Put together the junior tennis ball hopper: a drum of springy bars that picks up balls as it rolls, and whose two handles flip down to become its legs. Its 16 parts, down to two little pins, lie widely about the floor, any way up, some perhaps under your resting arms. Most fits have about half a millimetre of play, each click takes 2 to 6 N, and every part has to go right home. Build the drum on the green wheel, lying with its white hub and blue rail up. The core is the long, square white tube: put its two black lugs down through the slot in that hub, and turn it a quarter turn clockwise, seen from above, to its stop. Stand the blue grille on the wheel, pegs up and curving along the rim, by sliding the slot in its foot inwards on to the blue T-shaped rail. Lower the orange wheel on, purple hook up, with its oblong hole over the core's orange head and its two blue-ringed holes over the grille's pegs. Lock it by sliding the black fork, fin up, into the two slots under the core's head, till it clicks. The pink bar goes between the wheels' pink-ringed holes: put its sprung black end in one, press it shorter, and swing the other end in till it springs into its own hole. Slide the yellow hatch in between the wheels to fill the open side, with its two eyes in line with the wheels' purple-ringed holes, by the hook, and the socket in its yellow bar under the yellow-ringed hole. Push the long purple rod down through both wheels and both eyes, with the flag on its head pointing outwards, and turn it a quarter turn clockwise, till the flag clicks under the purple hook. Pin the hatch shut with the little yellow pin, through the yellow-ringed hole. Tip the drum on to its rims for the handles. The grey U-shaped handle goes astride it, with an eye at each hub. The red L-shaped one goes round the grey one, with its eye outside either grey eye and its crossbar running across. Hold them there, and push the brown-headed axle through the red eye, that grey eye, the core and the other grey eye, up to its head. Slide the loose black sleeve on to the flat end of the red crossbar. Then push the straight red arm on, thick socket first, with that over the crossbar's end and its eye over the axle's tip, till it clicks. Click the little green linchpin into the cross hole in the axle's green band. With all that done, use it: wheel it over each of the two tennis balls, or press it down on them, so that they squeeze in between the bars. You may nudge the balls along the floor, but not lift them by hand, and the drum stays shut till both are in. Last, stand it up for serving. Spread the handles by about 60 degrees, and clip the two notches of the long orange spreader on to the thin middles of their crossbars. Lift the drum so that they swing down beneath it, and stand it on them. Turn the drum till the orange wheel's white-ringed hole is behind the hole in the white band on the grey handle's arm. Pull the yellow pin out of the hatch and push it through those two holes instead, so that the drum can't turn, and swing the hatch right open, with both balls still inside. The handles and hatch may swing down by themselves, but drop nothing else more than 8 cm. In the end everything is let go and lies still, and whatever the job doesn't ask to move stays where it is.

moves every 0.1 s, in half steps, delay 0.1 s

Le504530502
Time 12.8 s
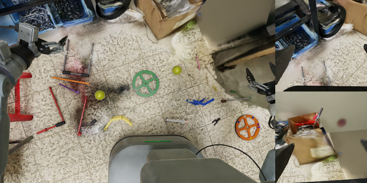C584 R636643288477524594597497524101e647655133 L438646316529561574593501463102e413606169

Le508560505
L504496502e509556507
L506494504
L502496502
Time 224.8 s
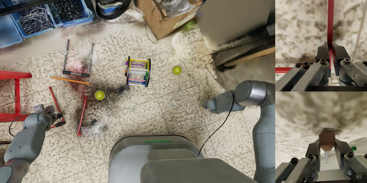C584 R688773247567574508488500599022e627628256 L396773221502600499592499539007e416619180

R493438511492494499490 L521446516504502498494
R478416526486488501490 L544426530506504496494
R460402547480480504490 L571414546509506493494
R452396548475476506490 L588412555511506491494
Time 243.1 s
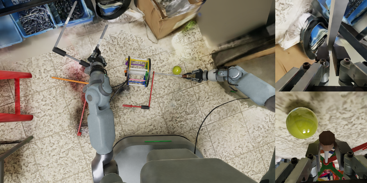C584 R602755290429570505492499400022e664630232 L466696318487552584428436528007e481679168

L554364504514514529494
L552362506516516531494
L558374507517518535494e490500521
L562388505521518538494e511504515
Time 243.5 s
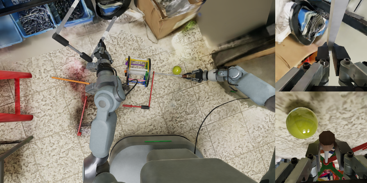C584 R602755290429570505492499400022e664630232 L476671318484542589449419528007e473677170

L570426504525520536494
L566454503529520538494
L568490499527522540494e492490449
L570502500529524544494e484488455
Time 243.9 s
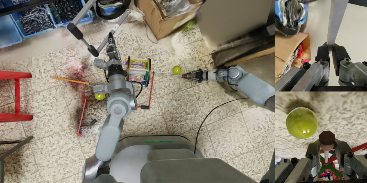C584 R602755290429570505492499400022e664630232 L490655319489515598483402513007e471676167

L568510497529522544494
L568510499529522544494
L568510501531522545494
L566510501531522545494
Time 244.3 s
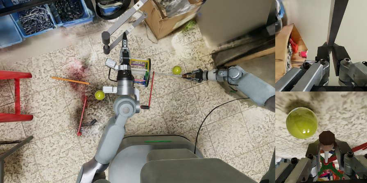C584 R602755290429570505492499400022e664630232 L504654319504489599517402489007e466674163

L564512501529522544494
L560504503529522544494
L556502504531524543494
L552502504533524541494
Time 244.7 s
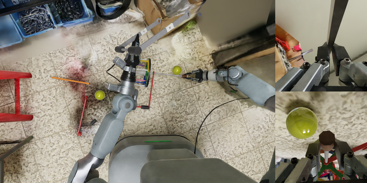C584 R602755290429570505492499400022e664630232 L516655318523474594540415466007e460672167

L546504506533524541494
L546504506533526541494
L521502508518514524494
L501502508504502506494
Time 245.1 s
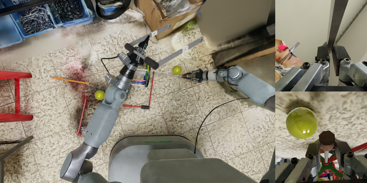C584 R602755290429570505492499400022e664630232 L526655318548463580553439441007e454669176

hold
L500496502
L500496502
L500494502
L500496502
hold
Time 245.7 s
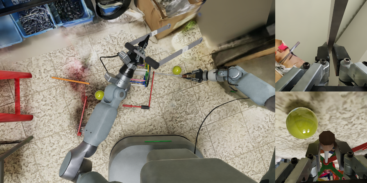C584 R602755290429570505492499400022e664630232 L526656319549464579553440440007e453669178

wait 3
L520498500515512517494
L542498499529522534494
L540504505533524541494
L542506503533524541494
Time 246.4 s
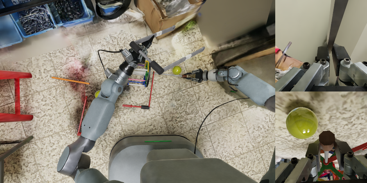C584 R602755290429570505492499400022e664630232 L533655318563462568554459426007e452667185

L536506503533524541494
L534504501533524541494
L522504498531522541494
L517500493531522541494
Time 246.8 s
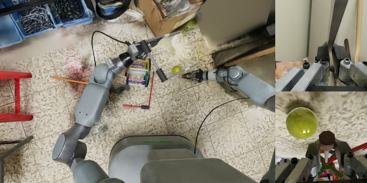C584 R602755290429570505492499400022e664630232 L541656317584470545546495411007e448662199

L507500487531524541494
L503500482531524541494
L498502480531524543494
L498498476531524543494
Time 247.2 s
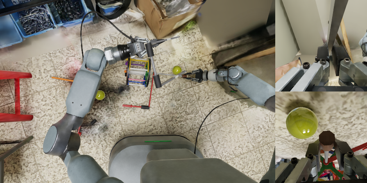C584 R602755290429570505492499400022e664630232 L544657312597491523525527407007e444655209

L498496478533524541494e487464537
L500496474533526541494e491466537
L500494474533526541494
L500492474533526543494
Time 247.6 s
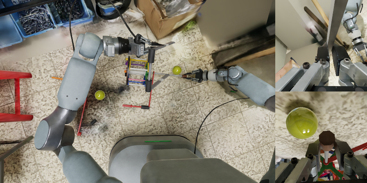C584 R602755290429570505492499400022e664630232 L543658307598519506495552415007e441647217

L501494468533524543494
L501494464533522543494
L501496460533522543494
L504496456533522543494e476440520
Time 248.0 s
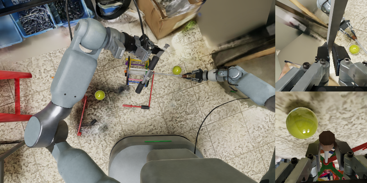C584 R602755290429570505492499400022e664630232 L543658299585553498458564435007e437636223

L504496454533522545494e476434522
L502498454533522545494
L504502452533524543494
L502508452531522543494
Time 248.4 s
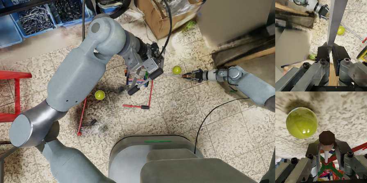C584 R602755290429570505492499400022e664630232 L542659292566576501433559455007e434627227

L506526450531520541494e496448524
L508544448531520541494e494448522
L498580446529520540494
L505600442529520536494
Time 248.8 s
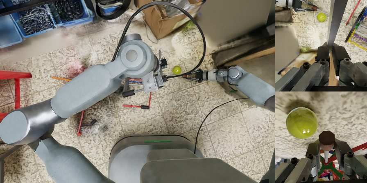C584 R602755290429570505492499400022e664630232 L541669284537591517410540481007e435621232

L507616434525518536494
L508620430525516534494e528516524
L505624432525516534494e538516531
L501624434525518536494
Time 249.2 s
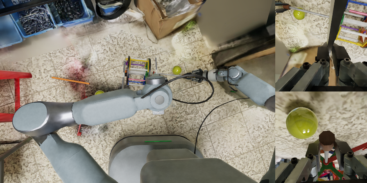C584 R602755290429570505492499400022e664630232 L541690275517593533402520494007e440625235

L505616436520516532494
L503610438514512527494
L499574464507506515494e542512525
L496544478e518484524
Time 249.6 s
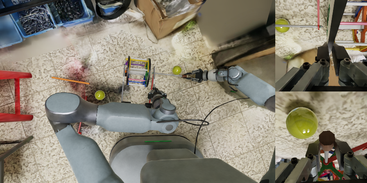C584 R602755290429570505492499400022e664630232 L542711265502589546400500506007e451633240

L494516505
L500516500
L502510498
L500506496e507490511
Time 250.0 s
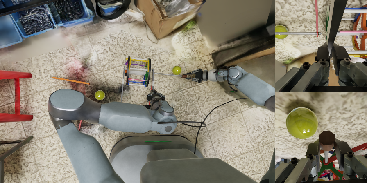C584 R602755290429570505492499400022e664630232 L542715264501589546400498506007e452631242

Le505488510
hold
hold
hold
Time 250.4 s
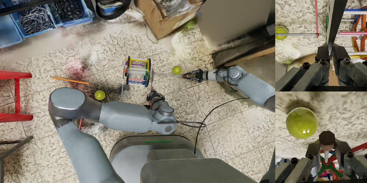C584 R602755290429570505492499400022e664630232 L541716264501589546400498506007e453630244

L502500500500502502494
L502500502
hold
Le507484513
Le507484513
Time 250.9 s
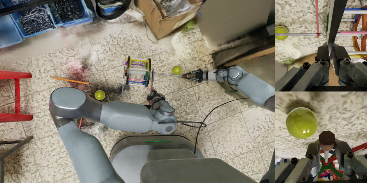C584 R602755290429570505492499400022e664630232 L542716264501589546400498506007e454630244

hold
hold
hold
hold
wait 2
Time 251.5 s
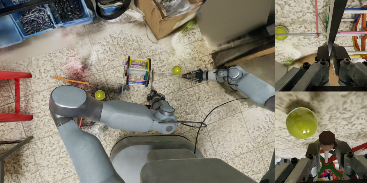C584 R602755290429570505492499400022e664630232 L542716264501589546400497507007e454628245

hold
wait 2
L498526502
L498552504
L494568502
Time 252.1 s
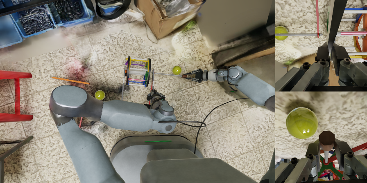C584 R602755290429570505492499400022e664630232 L542719265502589546400498507007e455629245

L496568502e518512505
L494566504e519510508
L491560507
L494540505
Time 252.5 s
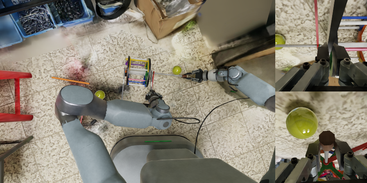C584 R602755290429570505492499400022e664630232 L542732265501589546400498507007e457632245

L494524498
L496516500
L494518500e505496506
L492520501e507496507
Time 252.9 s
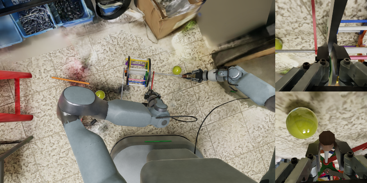C584 R602755290429570505492499400022e664630232 L541737266501589546400498507007e458634245

L496518504
L498520504
L500520500
L498520498
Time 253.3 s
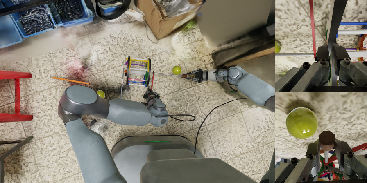C584 R602755290429570505492499400022e664630232 L540741266501589546400497507007e459634246

L498516498
L500514500
L500516500e510500505
L500516500e509500507
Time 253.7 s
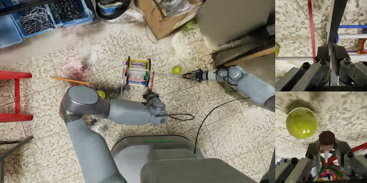C584 R602755290429570505492499400022e664630232 L540744266501589546400498507007e460635245

L498508500
hold
hold
hold
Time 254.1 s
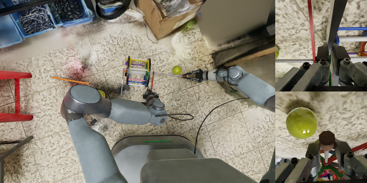C584 R602755290429570505492499400022e664630232 L540745266501589546400497507007e461635246

R502498500500498500490
R502496500 L500498498
R502496502
hold
hold
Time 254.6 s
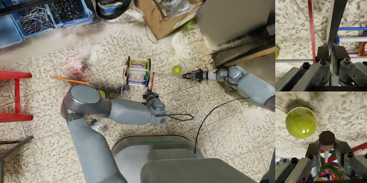C584 R602755290429570504493499400022e664630232 L540745266501589546400498507007e461635246

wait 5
R500500502
R500500502500500498490
hold
hold
hold
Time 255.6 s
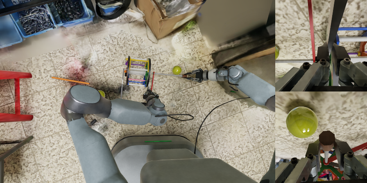C584 R603755290429570504493499400022e664630232 L540745266501589546400497507007e461635246

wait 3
R494500502
R486500501
R480500500
R478500502
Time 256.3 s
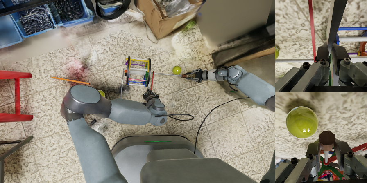C584 R602755290429571504493499400022e664630232 L540745266501589546400497507007e461635246

R478498502
R478498502
R484498501
R486500501
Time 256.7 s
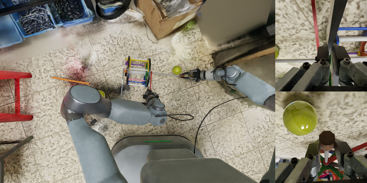C584 R598755290429571504493499400022e663630233 L540745266501589546400497507007e461635246

R486500501e498510494
R484500501e500510494
R484498501
R482498501
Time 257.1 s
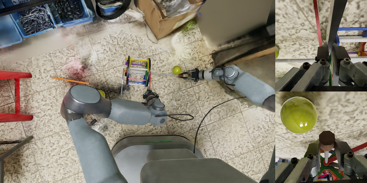C584 R596755290430571504493499400022e663631233 L540745266501589546400497507007e461635246

R482498501
R486498501
R486498501
R488498501
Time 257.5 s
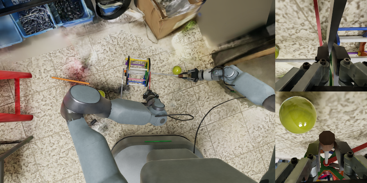C584 R595755290430571504493499400022e663631233 L540745266501589546400497507007e461635246

R488498501
R488496501
R490498501
R492498499
hold
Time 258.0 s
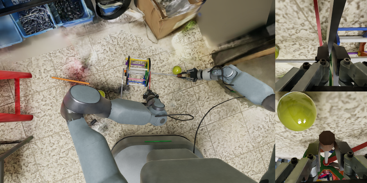C584 R594755291429571504493499400022e663631233 L540745266501589546400497507007e461635246

hold
R504500498
hold
R490500501
R478498502
R468498503500498498490
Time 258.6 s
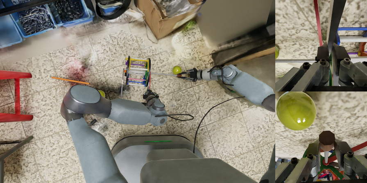C584 R593755291429571504493499400022e662631233 L540745266501589546400497507007e461635246

R464496503
R466496503
R474500502
R480500500500500498490
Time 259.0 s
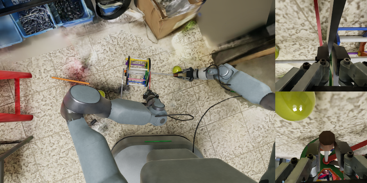C584 R586754291430571504494499400022e661631235 L540745266501589546400497507007e461635246

R488500501
R490500501
R488500501
R484500501
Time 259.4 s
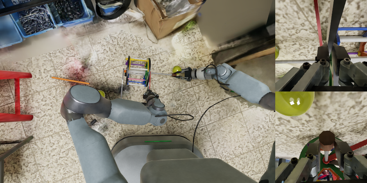C584 R584754292430572504494499400022e661631235 L540745266501589546400497507007e461635246

R482500501
R486500501
R494500502
hold
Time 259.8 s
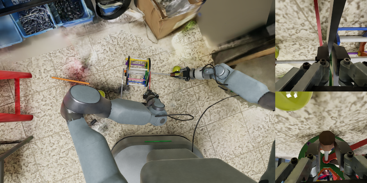C584 R581754292430572504493499400022e660631236 L540745266501589546400497507007e461635246

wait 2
R476502502
R455500504
R444500503
R446498504
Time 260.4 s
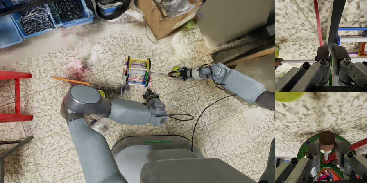C584 R576754292431572504494499400022e658632237 L540745266501589546400497507007e461635246

R466498501
R468498501
R462498503
R460498503
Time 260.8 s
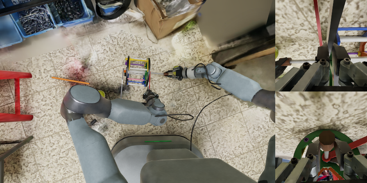C584 R569754293431572504494499400022e655633239 L540745266501589546400497507007e461635246

R478498500
R484498501
R482498501e489496511
R480498502e487496513
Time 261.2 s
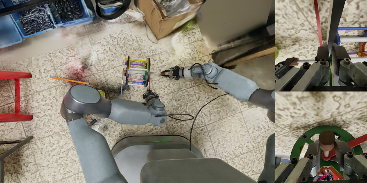C584 R564754293431572504494499400022e653633240 L540745266501589546400497507007e461635246

R482498503
R484500501
R484500501
R486500501
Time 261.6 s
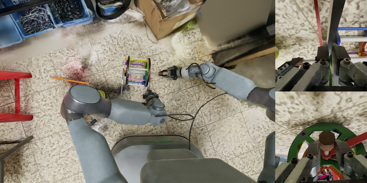C584 R561754293431572504494499400022e651633242 L540745266501589546400497507007e461635246

R492500501
hold
hold
hold
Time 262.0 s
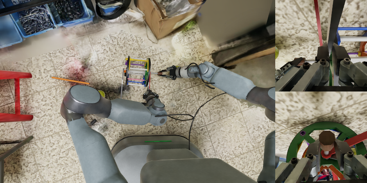C584 R559754293431572504494499400022e650633242 L540745266501589546400497507007e461635246

L498500500
L498500500500498498494
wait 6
R494500502
R486498501
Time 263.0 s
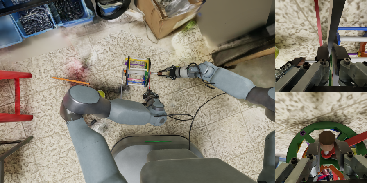C584 R559754293431572504494499400022e650633243 L540745266501589546400498506007e461635246

R482498501
R482500501
R482498501
R484498501
